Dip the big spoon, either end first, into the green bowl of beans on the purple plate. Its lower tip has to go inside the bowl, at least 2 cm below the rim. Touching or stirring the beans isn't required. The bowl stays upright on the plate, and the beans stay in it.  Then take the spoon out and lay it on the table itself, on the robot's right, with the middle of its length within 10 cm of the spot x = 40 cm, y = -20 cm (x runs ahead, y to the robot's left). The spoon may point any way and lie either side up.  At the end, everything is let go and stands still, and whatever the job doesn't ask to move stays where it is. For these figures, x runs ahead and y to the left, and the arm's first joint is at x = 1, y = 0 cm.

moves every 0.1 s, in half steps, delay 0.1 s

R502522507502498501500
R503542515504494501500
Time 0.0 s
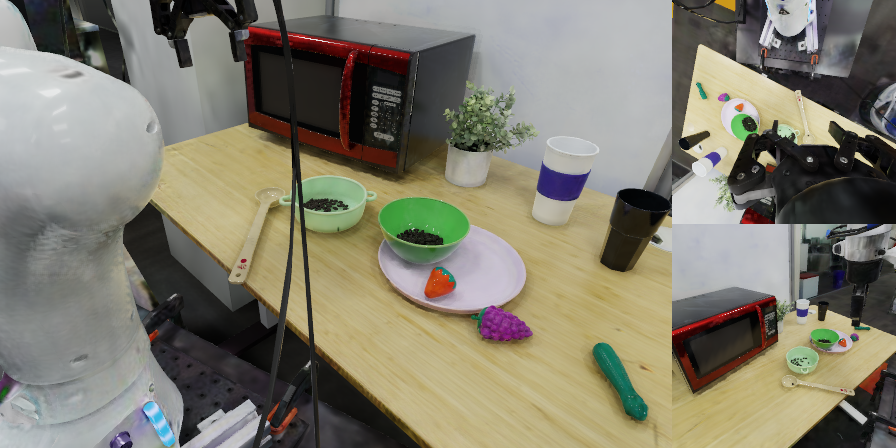C533 R458540405511598482408517536088e427449301

R505568525509488505500
R506586531511484506500
R504596532512482507500
R504598532514480509500
R503596531515480510500
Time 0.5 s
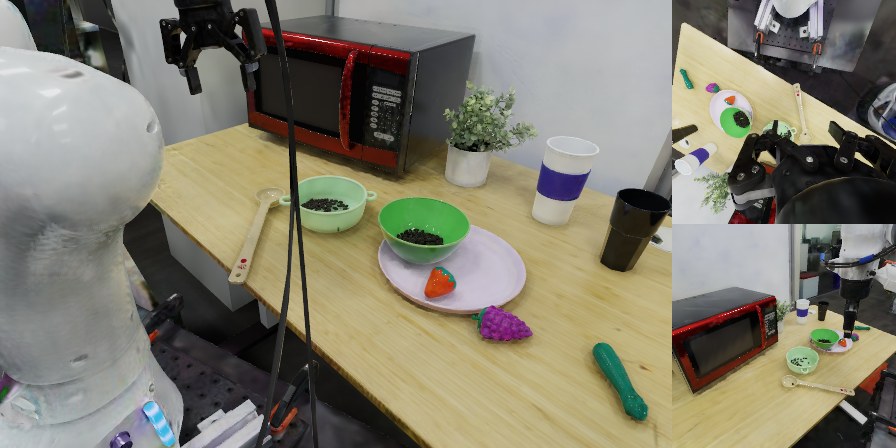C533 R459553409510599488406514531088e429448305

R502594533515480510500
R502594533515480510500
R502594533514480512500
R502594533514480512500
R501588530512482510500
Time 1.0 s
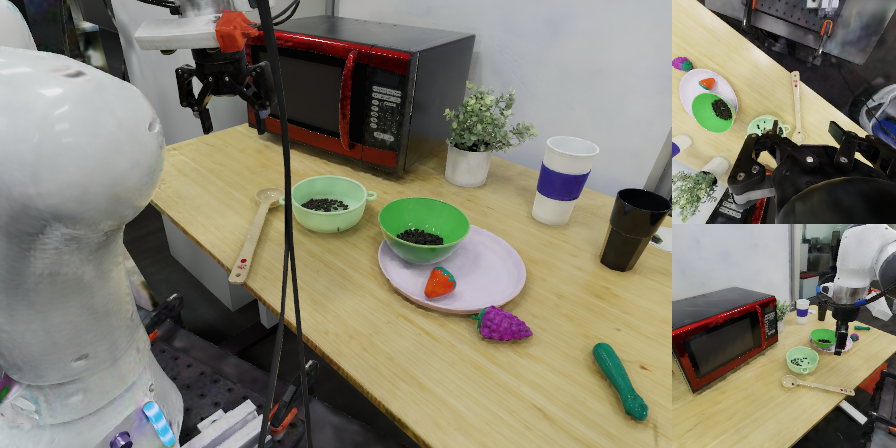C533 R460571415507600498402507521088e434446314

R501578527511484509500
R500564526509486508500
R499544520508490506500
R499536517507492504500
R500528516507494504500
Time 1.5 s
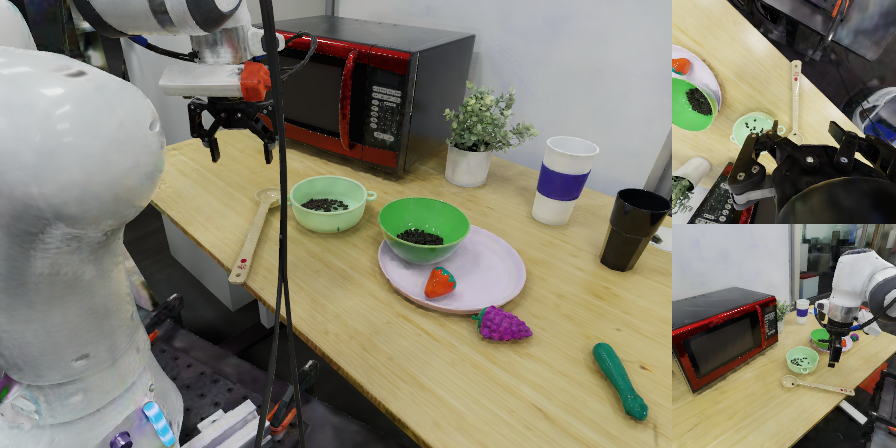C533 R461584419503600503401502513088e439446325

R500526513506494502500
R499524510505496504500
R501522508503496503500
R501520508503496503500
R502520510504496501500
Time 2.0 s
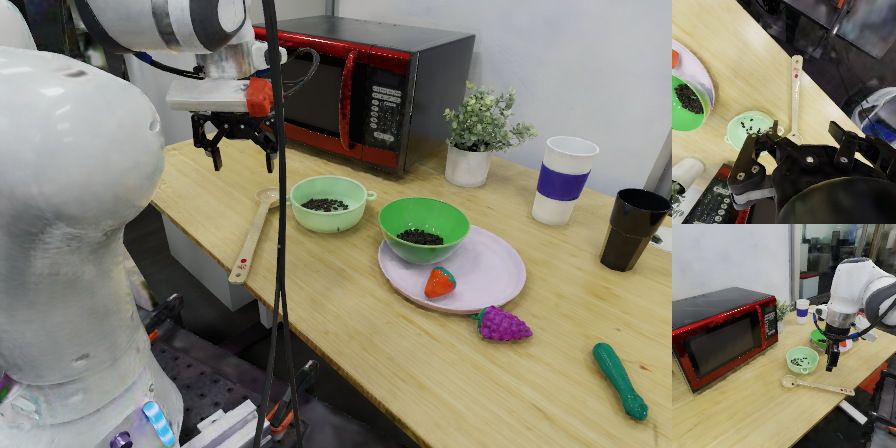C533 R461588420502600505401501511088e442446330

R502516510504496501500
R502512510
R502506507
R503502505
R503498505
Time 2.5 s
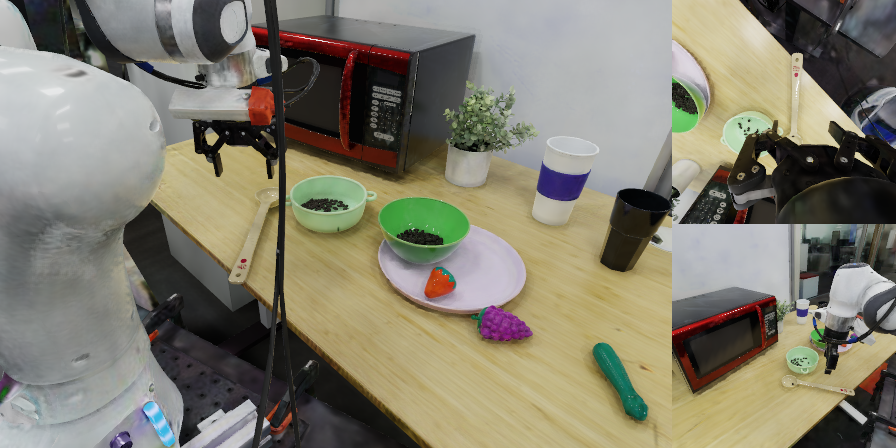C533 R460591421501600505401500510088e443447333

R503498505
R503498505
R503498505
hold
hold
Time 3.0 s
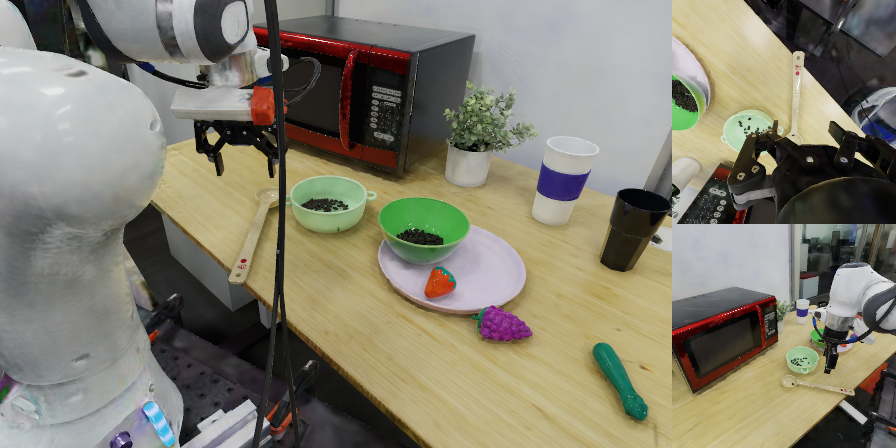C533 R461591421501600506400501509088e443447333

hold
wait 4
R499522502502500501493
R500544503502500501493
R501570506500500500474
R502590504499500502480
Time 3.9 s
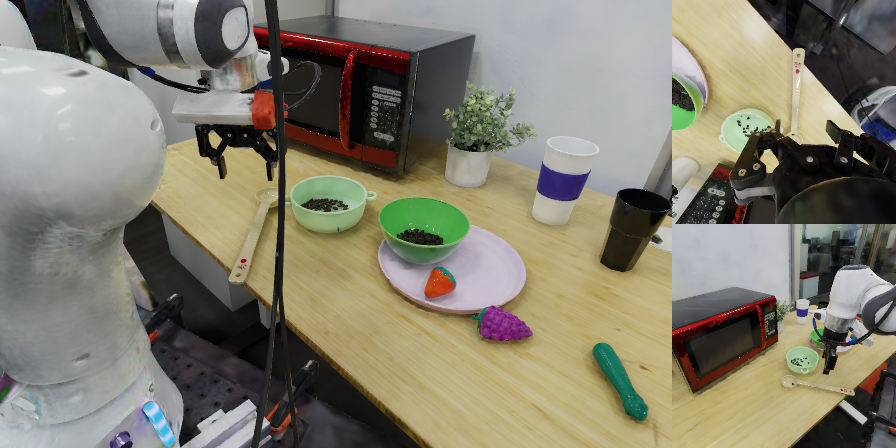C533 R461593422501600508400500509080e444447336

R504602508497500500474
R505606509497502500485
R506604515497504500494
R503594518
R501586521
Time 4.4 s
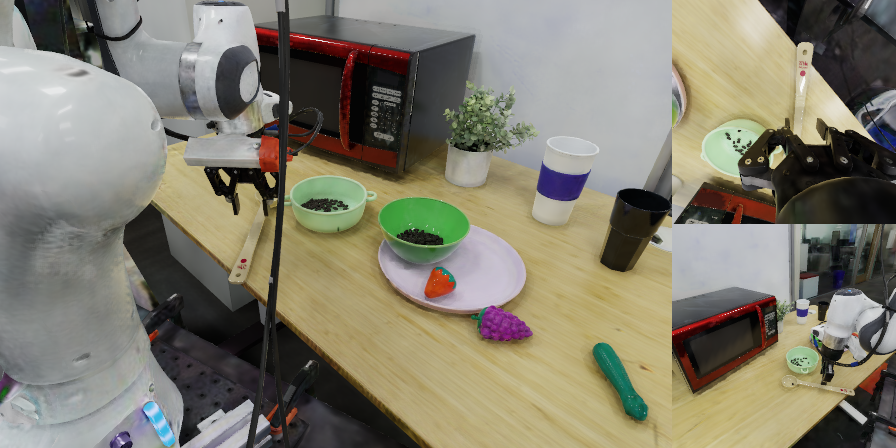C533 R461610422500600507400500508052e451453352

R499566520
R497548519
R497530516
R498516514
R498508512501504498460
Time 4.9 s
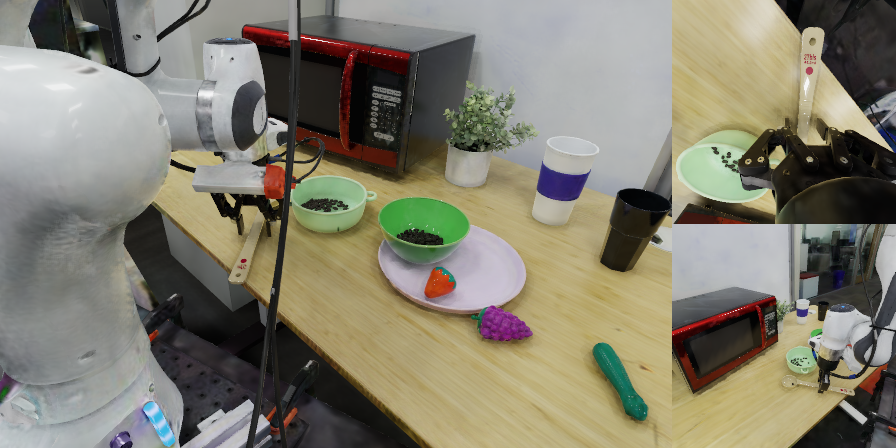C533 R462621423500600506400499508052e454460364

R498504509501504498460
R498502509501502498460
R496502507500502500462
R498502506500502500472
R498500506500502500480
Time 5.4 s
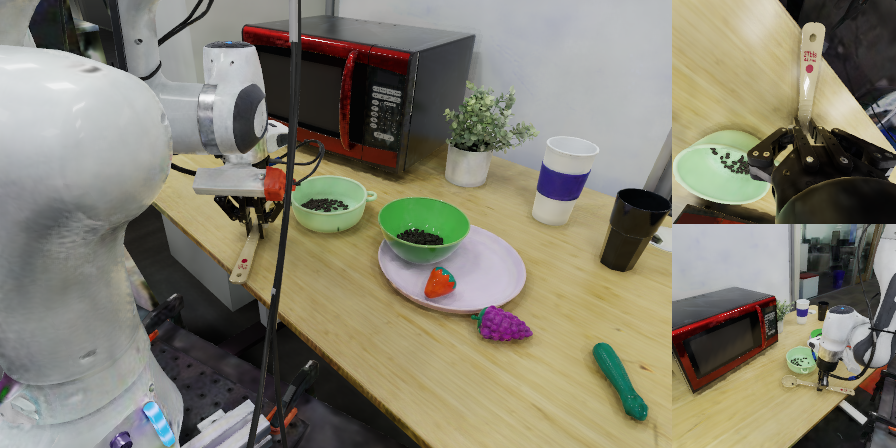C533 R462622423500600507400500508020e454460365

R498484506500502500480
R500468503500502500480
R502426501
R503388497
R522354479494500501490
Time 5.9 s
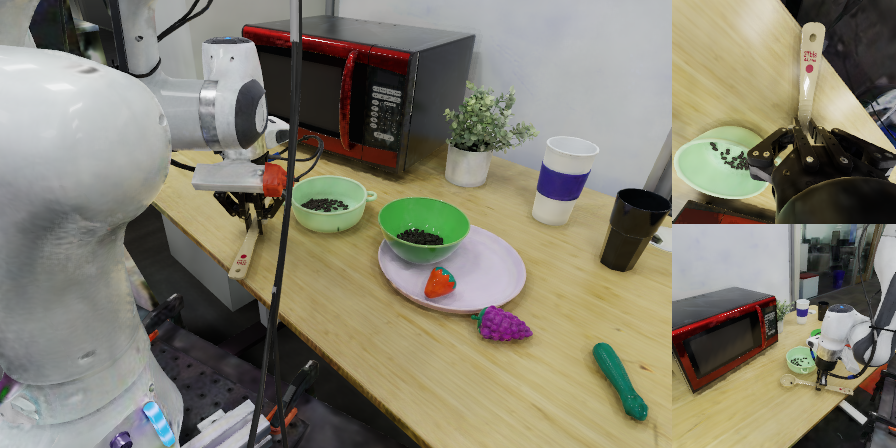C533 R461619426500600508400499509020e454459362

R542336462491498498490
R536372454491496498490
R551386436490496499490
R561398421486494501490
R581400412483494502490
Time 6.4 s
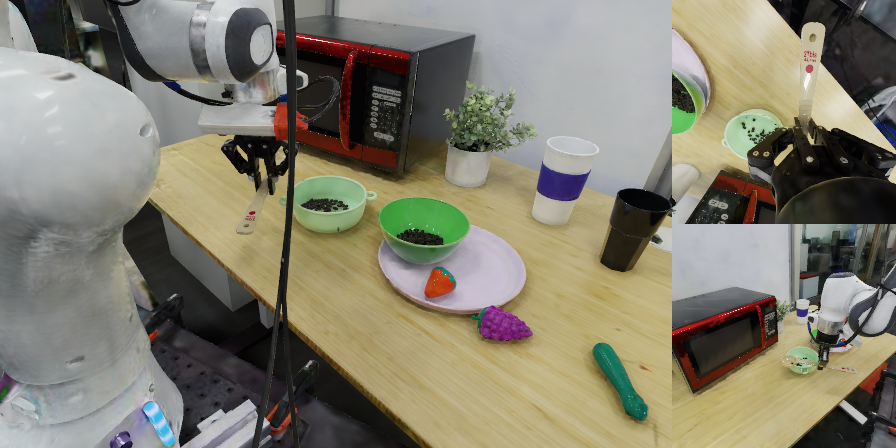C533 R469597424501600504401500510020e448449342

R597396409483494502490
R593402416485494503490
R583408426487494503490
R551436448492494504490
R523460467496494502490
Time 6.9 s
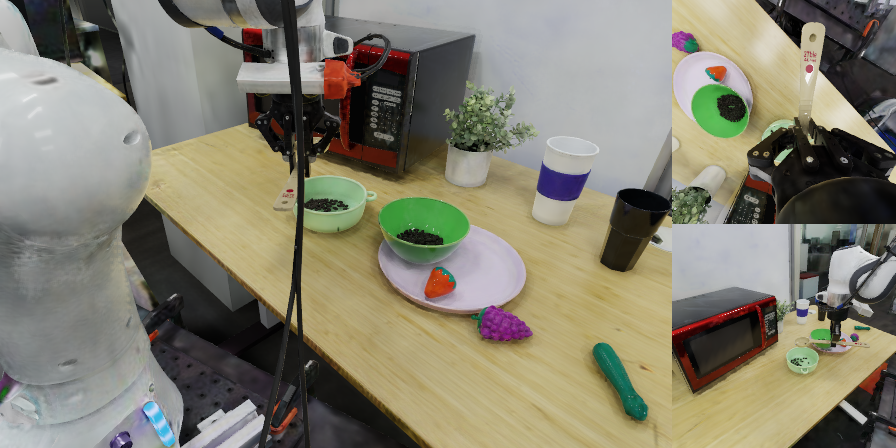C533 R487581411500600495401501510020e444446328

R501480480496494502490
R492490485496494502490
R493492486496494502490
R492492488497494503490
R495490491499494502490
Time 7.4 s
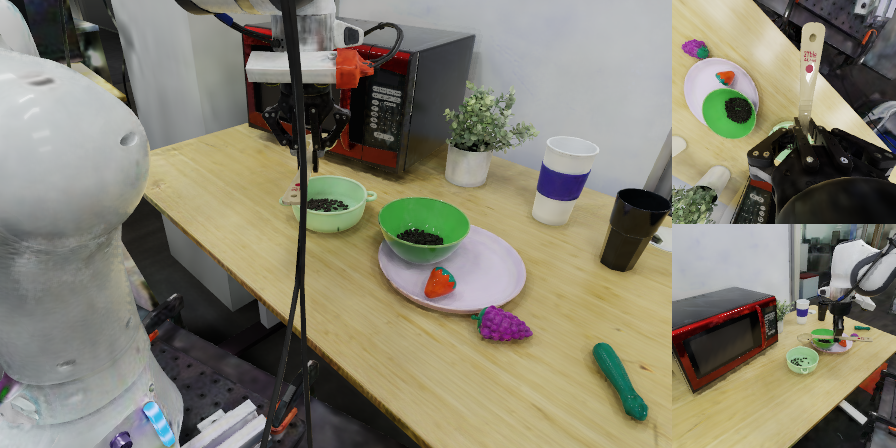C533 R489579408500600493400501509020e443446326

R495490493
R495492496
R497496497
hold
R498504499
